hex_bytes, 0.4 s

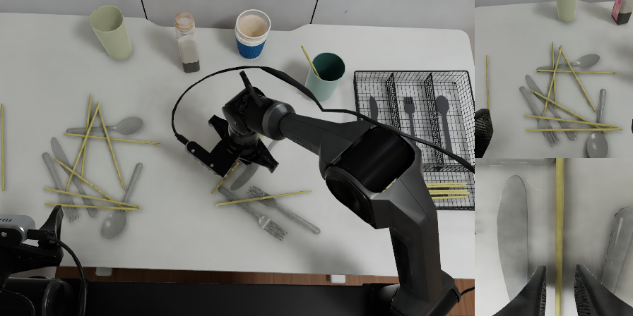R 26 829 298, 0 100 0, -77 0 63, 19. L -297 578 119, 1 56 83, 100 4 -3, 100. Camera 845, 2 94 33, 100 -2 0

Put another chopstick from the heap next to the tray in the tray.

8127F28008098017FFFFF800800800800800800000
